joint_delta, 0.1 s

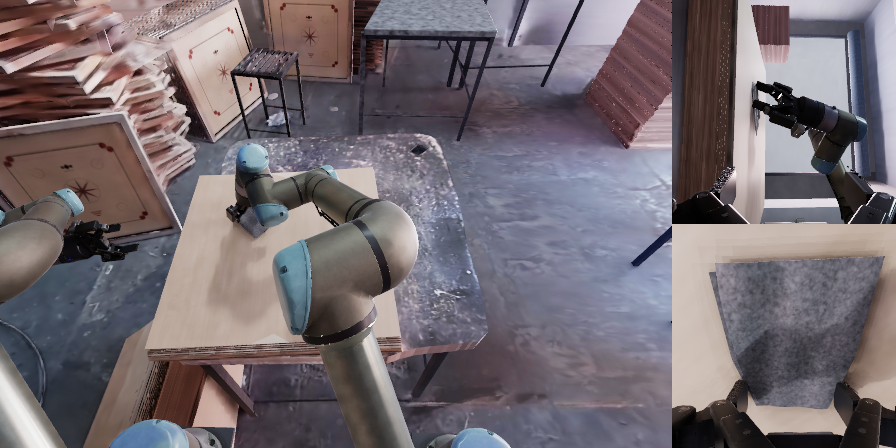R joints 118 -45 72 -139 -82 -20, 660 266 88, 25 31 -92, -77 63 0, 72. L joints 129 -36 63 -24 -155 274, 511 555 147, 23 -97 3, -1 3 100, 87. Camera -60 -54 895, 64 3 -77, 3 -100 -2

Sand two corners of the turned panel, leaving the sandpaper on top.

R495478536484502495489 L500500500500500500501
